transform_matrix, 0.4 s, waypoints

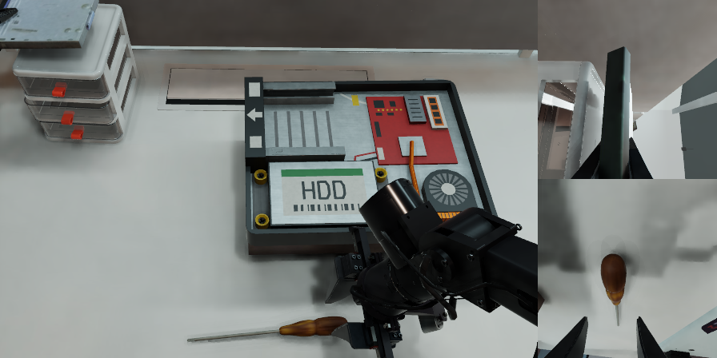R 223 -96 67, 4 42 -91, -99 -12 -9, 37. L 630 373 187, 65 -76 -2, 4 1 100, 16. Camera -11 -3 701, 57 -1 -82, 0 -100 2
right matrix: 0.146 -0.989 0.036 0.223 -0.899 -0.117 0.422 -0.096 -0.413 -0.094 -0.906 0.067; gripper: 0.037
left matrix: 0.760 0.040 0.649 0.630 0.649 0.013 -0.761 0.373 -0.039 0.999 -0.016 0.187; gripper: 0.016

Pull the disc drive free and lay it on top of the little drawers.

right matrix: 0.148 -0.988 0.047 0.225 -0.902 -0.116 0.416 -0.095 -0.405 -0.104 -0.908 0.060
left matrix: 0.760 0.039 0.649 0.628 0.649 0.013 -0.761 0.374 -0.038 0.999 -0.016 0.182; gripper: 0.000
